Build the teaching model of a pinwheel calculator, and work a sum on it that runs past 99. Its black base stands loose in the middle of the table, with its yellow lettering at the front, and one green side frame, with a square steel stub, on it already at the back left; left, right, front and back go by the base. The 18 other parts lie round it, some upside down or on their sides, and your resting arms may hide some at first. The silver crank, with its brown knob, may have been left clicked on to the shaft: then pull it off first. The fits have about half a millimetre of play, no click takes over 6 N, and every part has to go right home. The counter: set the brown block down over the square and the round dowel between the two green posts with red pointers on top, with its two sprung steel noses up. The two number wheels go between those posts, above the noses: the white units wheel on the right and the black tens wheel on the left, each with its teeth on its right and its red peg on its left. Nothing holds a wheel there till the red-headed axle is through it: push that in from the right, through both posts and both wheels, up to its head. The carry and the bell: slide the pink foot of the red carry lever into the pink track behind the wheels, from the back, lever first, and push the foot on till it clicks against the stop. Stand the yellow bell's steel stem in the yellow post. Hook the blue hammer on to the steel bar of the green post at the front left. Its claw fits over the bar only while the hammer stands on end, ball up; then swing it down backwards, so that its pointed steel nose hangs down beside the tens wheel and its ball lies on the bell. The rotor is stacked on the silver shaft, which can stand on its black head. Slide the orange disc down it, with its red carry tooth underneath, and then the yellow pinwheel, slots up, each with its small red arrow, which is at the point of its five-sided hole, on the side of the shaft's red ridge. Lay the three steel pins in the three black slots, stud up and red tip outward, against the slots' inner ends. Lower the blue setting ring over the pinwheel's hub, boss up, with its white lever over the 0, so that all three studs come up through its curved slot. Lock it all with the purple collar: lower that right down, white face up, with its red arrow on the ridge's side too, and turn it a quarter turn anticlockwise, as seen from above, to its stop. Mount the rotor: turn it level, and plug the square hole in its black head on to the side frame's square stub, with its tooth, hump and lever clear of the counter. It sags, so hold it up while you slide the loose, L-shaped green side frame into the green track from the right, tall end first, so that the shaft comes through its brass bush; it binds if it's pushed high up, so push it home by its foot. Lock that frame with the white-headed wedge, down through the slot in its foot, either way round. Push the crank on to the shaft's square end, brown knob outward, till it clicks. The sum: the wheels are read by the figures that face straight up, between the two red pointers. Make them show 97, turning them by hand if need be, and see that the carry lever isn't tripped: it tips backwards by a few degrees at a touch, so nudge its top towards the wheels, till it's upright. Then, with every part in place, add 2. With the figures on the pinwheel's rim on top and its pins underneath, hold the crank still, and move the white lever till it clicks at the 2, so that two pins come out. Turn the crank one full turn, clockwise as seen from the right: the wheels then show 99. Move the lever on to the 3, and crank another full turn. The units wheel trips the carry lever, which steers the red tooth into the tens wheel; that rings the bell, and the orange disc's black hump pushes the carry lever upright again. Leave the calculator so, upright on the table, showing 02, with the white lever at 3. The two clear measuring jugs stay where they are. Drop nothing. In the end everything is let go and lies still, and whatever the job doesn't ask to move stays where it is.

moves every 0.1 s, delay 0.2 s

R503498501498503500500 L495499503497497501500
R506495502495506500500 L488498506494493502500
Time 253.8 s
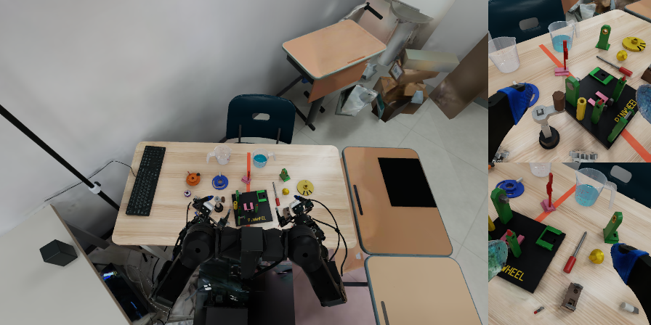C560 R546763354454538580584490553092e572729258 L483757346558524578580502440092e438727258

R510491505493510500500 L482495509492490504500
R512490505492512500500 L479495510490488504500
R512489505492513501500 L478493511490488504500
R512488506492513501500 L478492512490488505500
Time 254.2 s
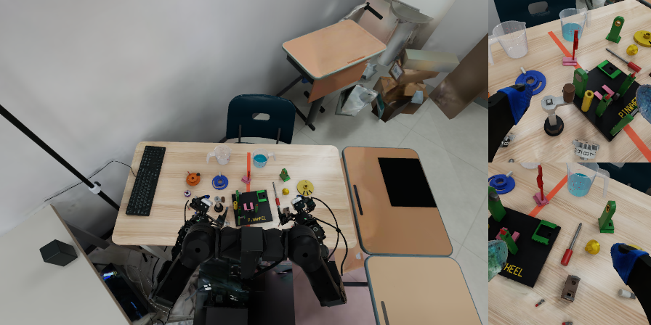C560 R548762355461545580588493547092e572729258 L480757348551533580584498446092e438726258

R512488506492513500500 L478491513491488505500
R512488506492512500500 L478490513491488505500
R512488506492512501500 L478491513490488505500
R512488506492512500500 L479490514491488505500
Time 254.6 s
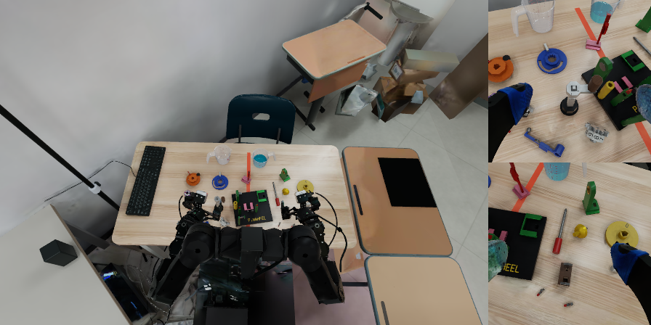C560 R555759357478557579596500528092e572731260 L471756353532552579594495465092e436728261

R511489506492511499500 L480490513493489504500
R508490505494509500500 L484490511494491503500
R505492504495507501500 L486492509495492503500
R502496502497503500500 L492493507498496502500
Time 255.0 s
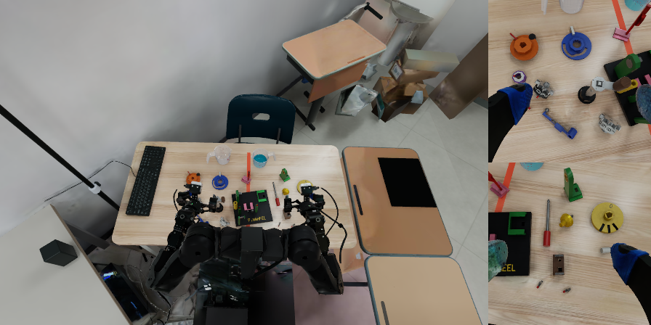C560 R561755359491567574599502510092e574734267 L463754358516565574598497482092e432731269

R502496502498503500500 L495496505498497501500
R503498500497504500500 L493498504496496501500
R503496502498504500500 L492497505497496502500
R503497501497503500500 L492497505497495502500
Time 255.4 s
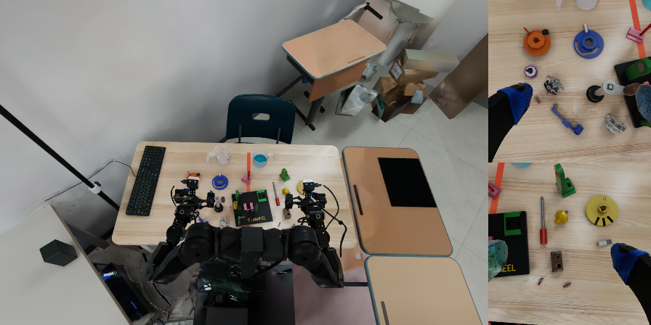C560 R563754360496571570600503503092e575735272 L459753360509569572599499488092e429731275

R503496502497503500500 L492498505496495501500
R504496502497504500500 L491497505497496502500
R502498501e511492506 L493497504499497502500
Re510492501 L497498502
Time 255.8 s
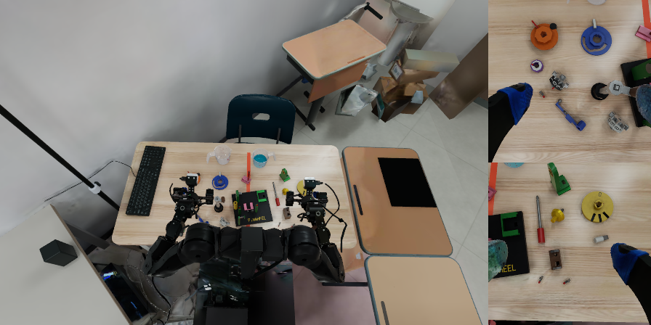C560 R564752360499574568600503498092e577736276 L457752362504573568600500494092e427731279

L498500501
R499501499 L498500501
L498499501
L498499501
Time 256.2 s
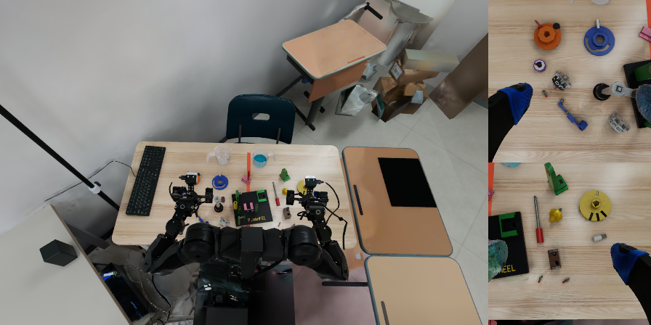C560 R565752360500574567600503496092e580734277 L456752363503573568600501495092e427731281

hold
hold
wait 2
R498513498496498500460
R496526497491497499460
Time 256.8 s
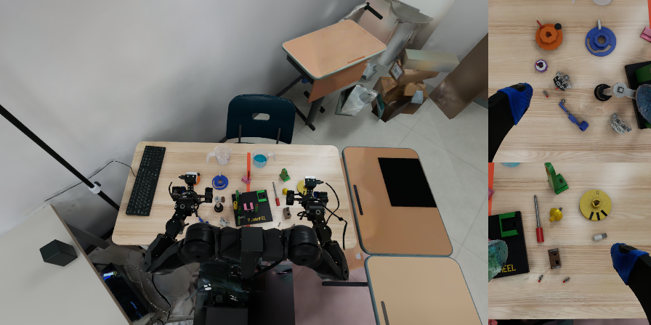C560 R565752360500575567600503496092e580734277 L456752363502573568600501496092e426731281

R496535495488496499466
R496535496489496499484
R497534496489496499494
R497533497489496500500e504499511
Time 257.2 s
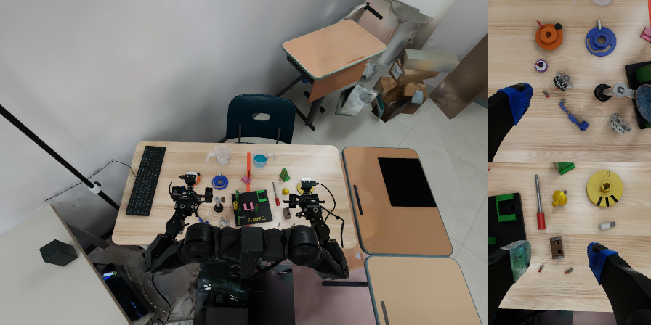C560 R562763359497582557600503500047e580734278 L456752363502573568600501496092e426731281

R497535497488496500500e504500513
R497534496489496499500
R496533497489496499500
R495534497489496500500
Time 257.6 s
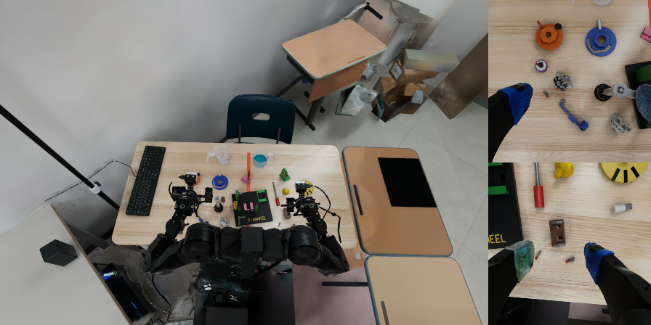C560 R561777357495590542600503506044e581735282 L456752363502573568600501496092e426731281

R496531497490496500500
R498520497493497500500
R498516499495498500500
R497516499494498500500
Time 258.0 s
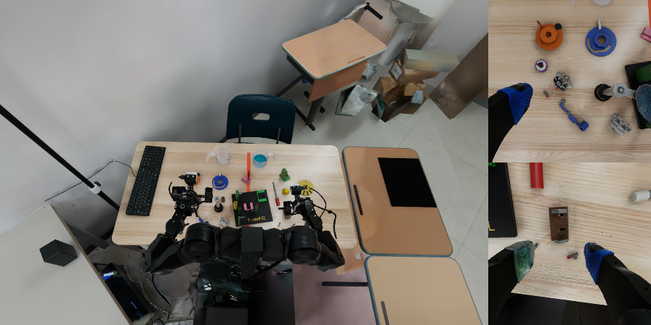C560 R559789355493595529599504511044e579737287 L456752363502573568600501496092e426731281

R496516498494498500500
R497512499496498500500
R497510499497498500500e501499508
R498509500497498500500e501499508
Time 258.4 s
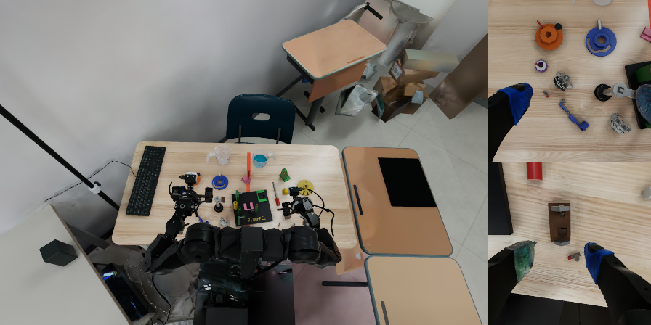C560 R559795354493597522599505512044e577738290 L456752363502573568600501496092e426731281

R500507501
R500507501498499499500
R498507500497498500500
R497506501
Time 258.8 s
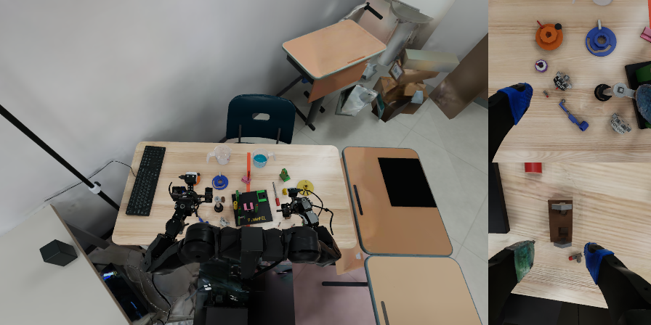C560 R558799353493598518599505514044e577738292 L456752363502573568600501496092e426731281

R498503501
R498501501
R498499501
R498499501
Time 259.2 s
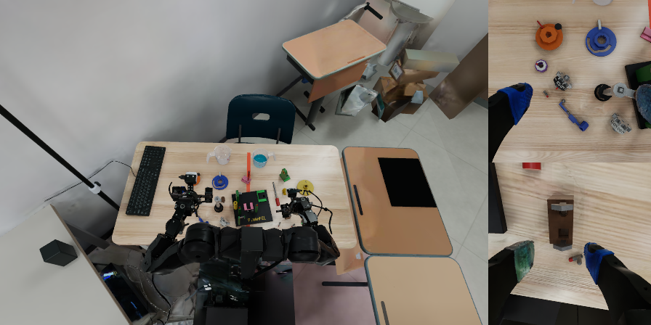C560 R558801353493599515599505515044e577739293 L456752363502573568600501496092e426731281

R498499502
R498500502
R498499502
hold
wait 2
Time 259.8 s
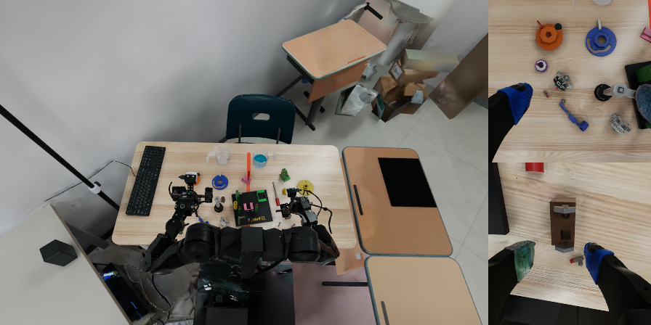C560 R557801354492598516599506515044e576739293 L456752363502573568600501496092e426731281

R500503500
R500506501500500499500
R500508501499500498500
R499508501
R499508501500500499500
R500507500
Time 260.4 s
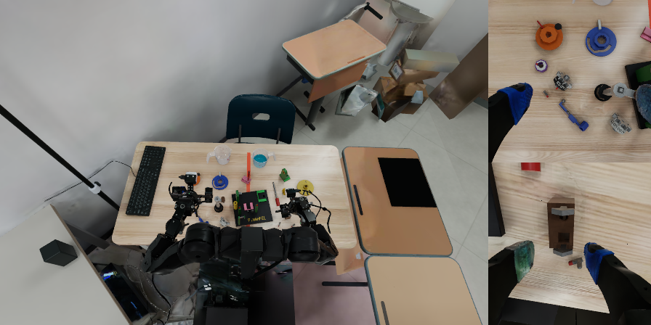C560 R558803354494599515599504515044e575740294 L456752363502573568600501496092e426731281

R499506501500500499500
R500507501
R499508502
R499508501
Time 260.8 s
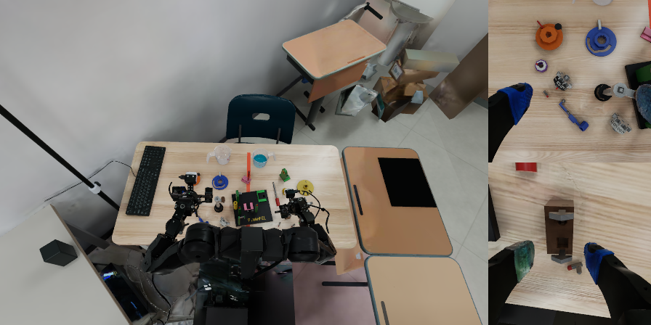C560 R558806354495599514599503515044e574740294 L456752363502573568600501496092e426731281

R499507501
R499506501
R500506501
R499507501
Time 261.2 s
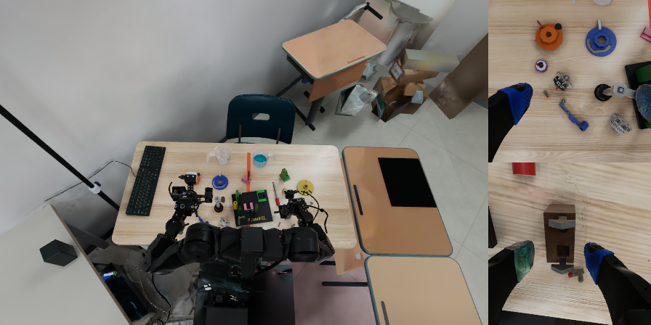C560 R557808354495599514599503515044e573741295 L456752363502573568600501496092e426731281

R499508501
R499507501
R500503501
hold
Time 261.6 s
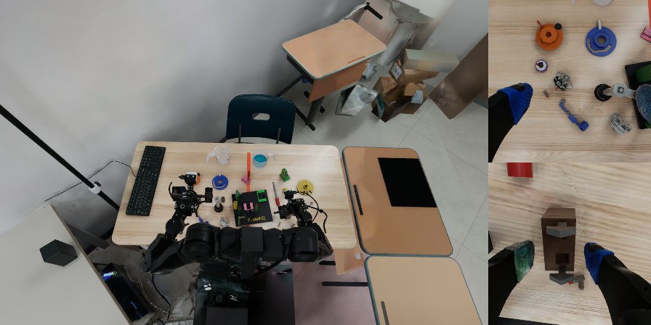C560 R557811355495599514599503515044e572742296 L456752363502573568600501496092e426731281

hold
hold
R500500500501500499460
R500500500501500499460
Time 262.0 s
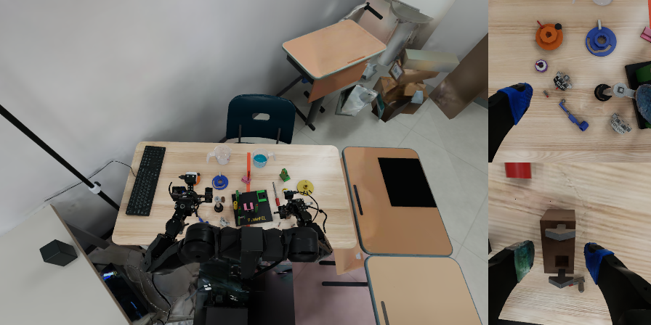C560 R557812355495599514599503515044e572742296 L456752363502573568600501496092e426731281

R499500500500500500471
R500501499500500500474
R500501499500500500474
R500500500500500500474
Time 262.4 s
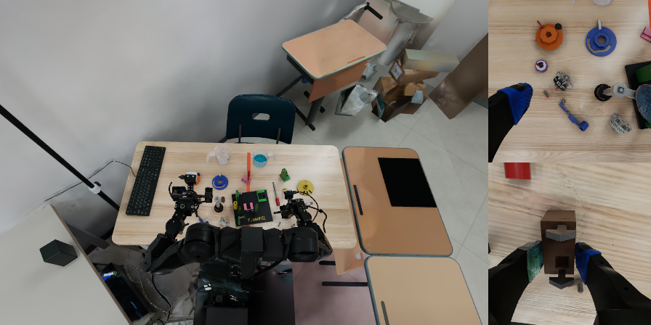C560 R557812355496599515599502515026e572742296 L456752363502573568600501496092e426731281

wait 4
R500486500
R499472499
R500453501
R502441505
R495444505503493500490
R487452503503486501490
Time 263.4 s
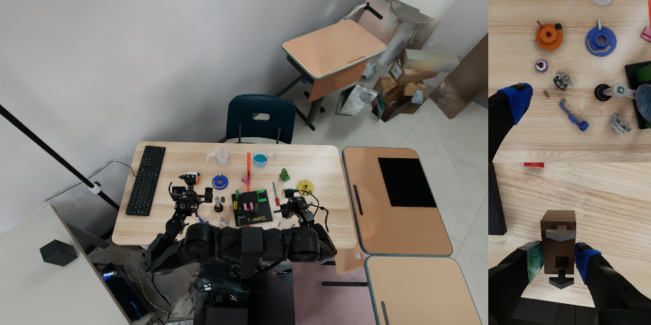C560 R557800353496599512599502515026e575739295 L456752363502573568600501496092e426731281

R481469504502482501490e513487515
R480483505502481500490e510488518
R481491504501480499490
R480492504502480500490
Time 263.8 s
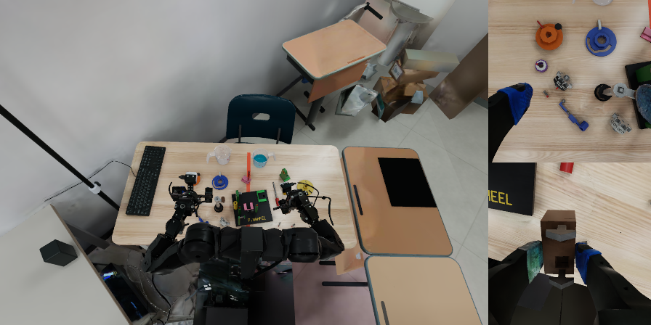C560 R551785353492599512594503534026e580735298 L456752363502573568600501496092e426731281

R479491504502480500490
R477491503501480500490e501492520
R478491504501480500490e502489522
R481492505502480500490
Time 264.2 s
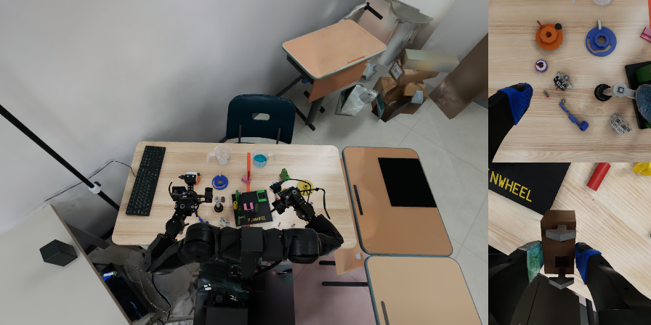C560 R542783353489599510581503559026e580734303 L456752363502573568600501496092e426731281

R481493505502481500490
R478493503501481500490
R478492503500480500490e495491523
R479492504500480500490e496487525
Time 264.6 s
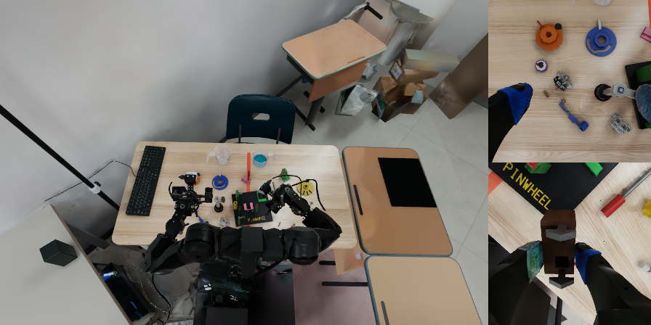C560 R533781354487599508561502579026e579732311 L456752363502573568600501496092e426731281

R480492506502481500490
R478493504501481501490
R478493503501481500490
R479492504501481500490e490487523
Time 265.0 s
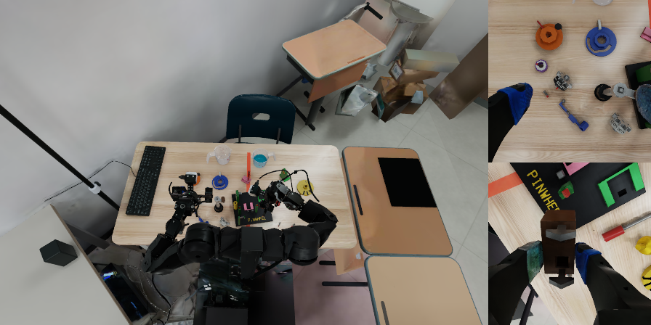C560 R524780354485599503536503593026e576729319 L456752363502573568600501496092e426731281

R479492504501480500490e490484525
R480492505501480500490
R477497504501481500490
R476502503501481500490
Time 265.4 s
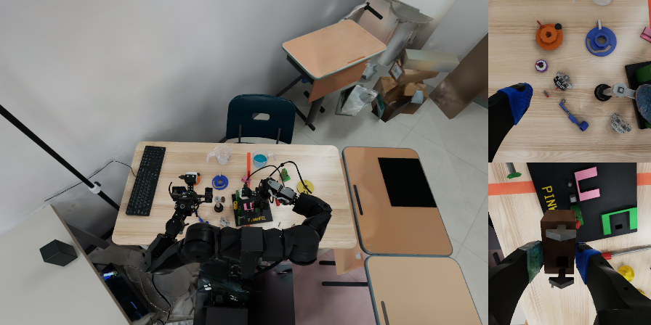C560 R515778353485599498508503600026e571726326 L456752363502573568600501496092e426731281

R485516503501488500490e487498509
R494528504501496500490e492503501
R501533504
R499521501
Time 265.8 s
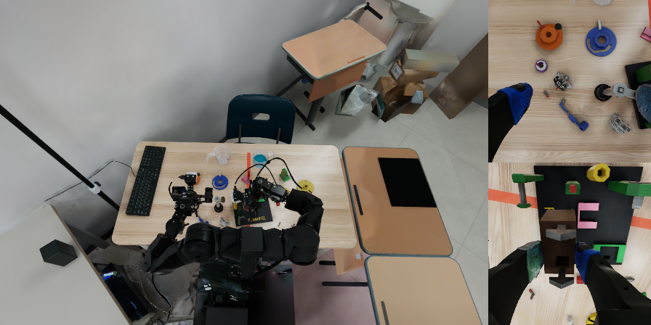C560 R507782354485599495487503599026e565726331 L456752363502573568600501496092e426731281

R499517500
R499516504
R501517503
R501514501e495509493
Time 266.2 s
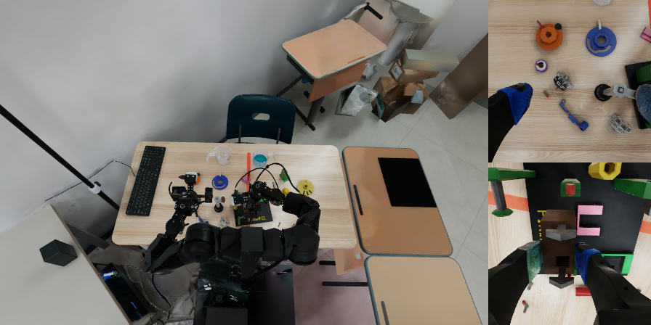C560 R507792354485599496487502599026e563729329 L456752363502573568600501496092e426731281

R500510502e496509493
R498504502
R499502505
R499502506
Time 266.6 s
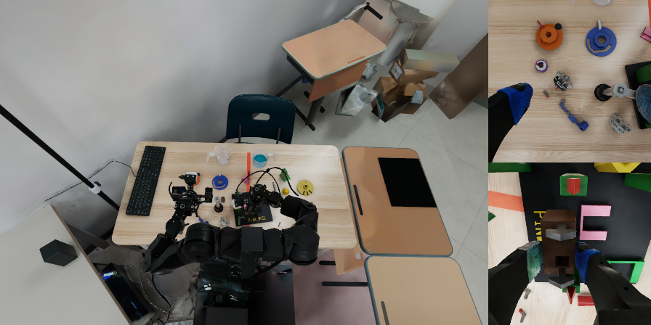C560 R508799353487599495487503599026e561732327 L456752363502573568600501496092e426731281

R500504505
R501505504
R501505504
R499502503
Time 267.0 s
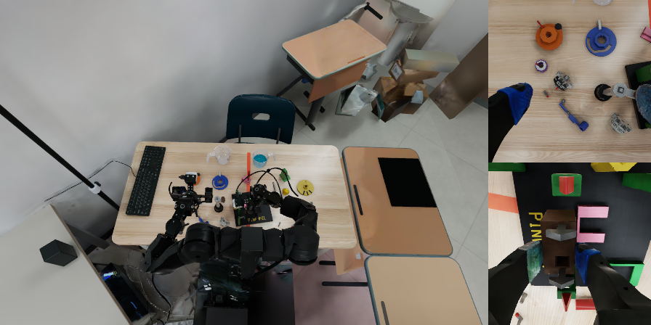C560 R509800355486599495487503599026e560733327 L456752363502573568600501496092e426731281

R499500502
R498498502
R499498502
R499498502
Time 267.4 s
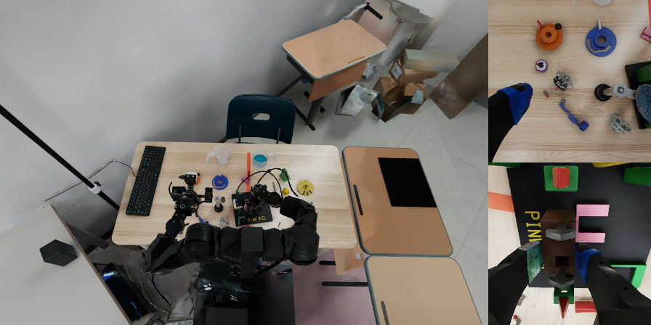C560 R509802355486599495487503599026e560733327 L456752363502573568600501496092e426731281

R498498502
R499498502
R499498502
R500498502
R500499502
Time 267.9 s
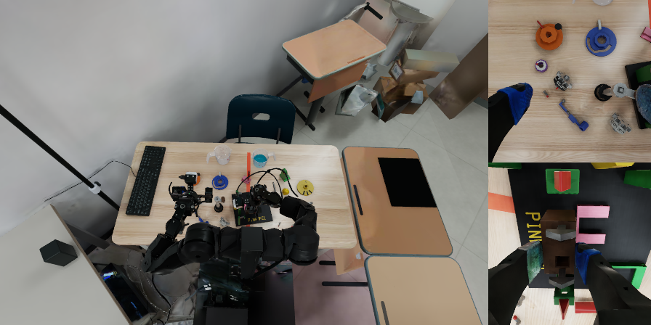C560 R509802355486599495487503599026e560733327 L456752363502573568600501496092e426731281

hold
hold
hold
R501500501
R501500501
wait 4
R501501501
R501502500
R500502500
R500503500500499500490
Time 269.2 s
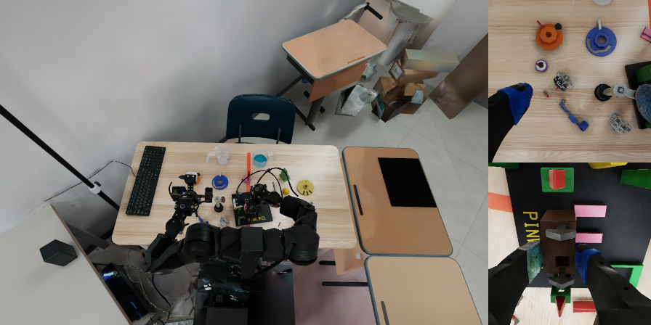C560 R509802356485599496487502599026e560733327 L456752363502573568600501496092e426731281

R500506499
R499508498
R499507497
R499508496
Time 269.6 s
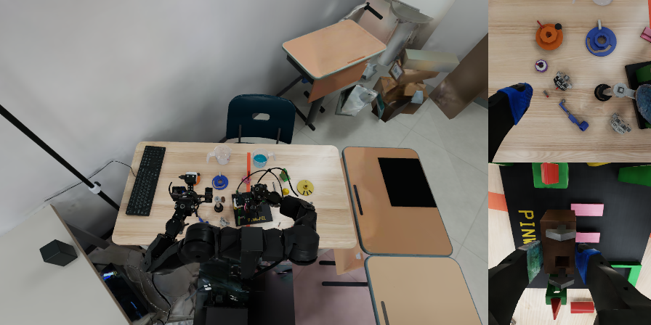C560 R509803357485599496486502599026e560733327 L456752363502573568600501496092e426731281

R500500500500500500490
R500500500
hold
R501502499
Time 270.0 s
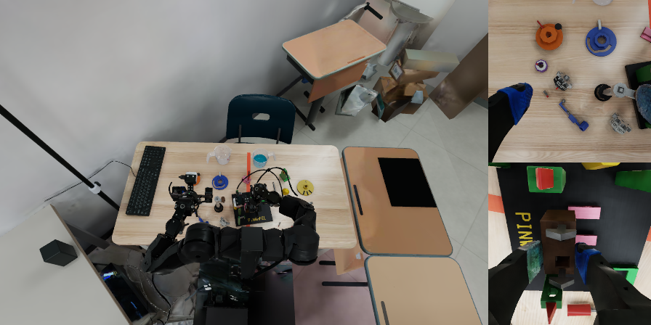C560 R509803357484599496485501599026e559733327 L456752363502573568600501496092e426731281

R500494499
R500487499
R498489500
R499495502
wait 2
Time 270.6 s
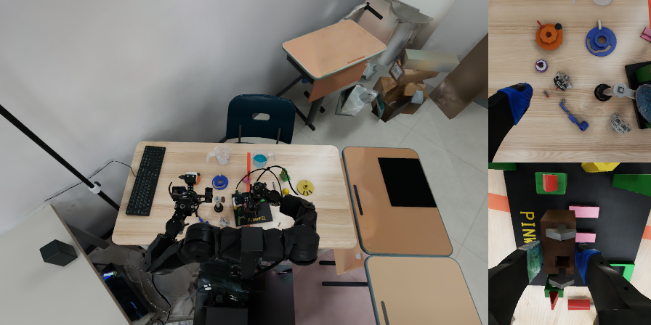C560 R508800357485599496485502599026e560732328 L456752363502573568600501496092e426731281

hold
R503500497
R504500495
R502501495
R500501497
hold
